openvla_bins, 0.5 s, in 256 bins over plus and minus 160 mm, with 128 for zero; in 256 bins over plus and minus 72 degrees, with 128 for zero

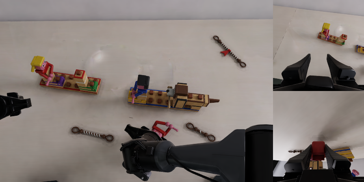R 57 151 667, 27 4 96, -84 -49 25, 38. L -334 28 541, -8 -11 99, 99 -12 7, 52. Camera 698, 0 -47 -88

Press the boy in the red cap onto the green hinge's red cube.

48 97 124 108 110 184 0 128 128 128 128 128 128 137
